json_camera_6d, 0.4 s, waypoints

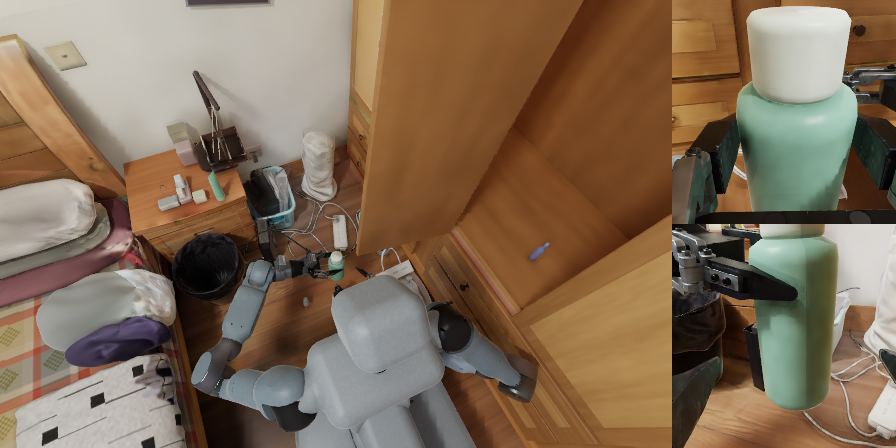R 37 198 1314, -68 -54 48, 72 -59 35, 101. L 12 147 1301, 96 -11 27, 23 83 -50, 63. Camera 1632, 0 -52 -86
{"right": {"position": [0.037, 0.198, 1.314], "rotation": [-0.096, -0.592, -0.800, 0.722, -0.595, 0.353], "gripper": 0.101}, "left": {"position": [0.012, 0.147, 1.301], "rotation": [0.169, -0.545, -0.821, 0.235, 0.831, -0.504], "gripper": 0.063}}

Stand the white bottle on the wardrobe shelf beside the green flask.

{"right": {"position": [-0.004, 0.165, 1.338], "rotation": [-0.081, -0.590, -0.803, 0.724, -0.589, 0.359], "gripper": 0.097}, "left": {"position": [0.012, 0.147, 1.301], "rotation": [0.169, -0.546, -0.821, 0.235, 0.831, -0.504], "gripper": 0.023}}
